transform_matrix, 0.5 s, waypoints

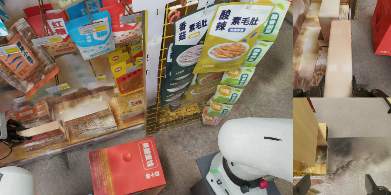R 352 -654 853, 47 0 -88, -1 -100 -1, 88. L 469 447 233, 1 -67 -74, -100 -4 2, 41. Camera -70 26 1367, 44 -14 -89, -30 -95 0
right matrix: 0.882 -0.010 0.471 0.352 -0.012 -1.000 0.001 -0.654 0.471 -0.006 -0.882 0.853; gripper: 0.088
left matrix: 0.037 -0.999 0.012 0.469 -0.742 -0.036 -0.670 0.447 0.670 0.016 -0.743 0.233; gripper: 0.041

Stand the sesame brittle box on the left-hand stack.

left matrix: -0.002 -1.000 0.017 0.505 -0.718 -0.011 -0.696 0.449 0.696 -0.014 -0.718 0.222; gripper: 0.001
